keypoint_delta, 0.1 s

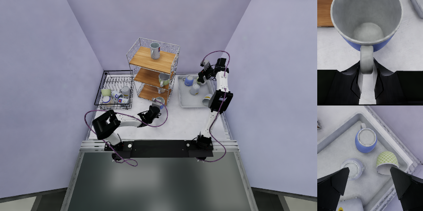R 370 767 737, -50 60 62, 68 -18 71, 91. L -21 865 451, 32 48 82, 93 1 -36, 15. Camera 956, -1 87 50, 100 1 0

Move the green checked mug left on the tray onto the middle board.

R519524521496494509511494506 L500499501484500506512500495
